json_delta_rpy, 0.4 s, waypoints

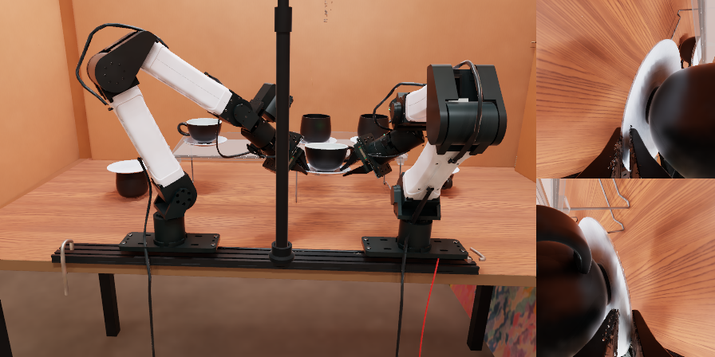R 190 -133 146, 42 69 -59, -35 -48 -81, 8. L 187 -31 148, 45 -63 -64, 39 -51 77, 8. Camera -806 8 443, 95 5 -31, 5 -100 0

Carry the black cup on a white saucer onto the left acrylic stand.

{"right": {"position": {"x": 27.4, "y": 48.7, "z": 65.8}, "rotation": {"roll": -0.7, "pitch": -5.2, "yaw": -1.7}, "grip": 0.00}, "left": {"position": {"x": 24.4, "y": 49.9, "z": 69.7}, "rotation": {"roll": -1.7, "pitch": -5.8, "yaw": -0.6}, "grip": 0.00}}
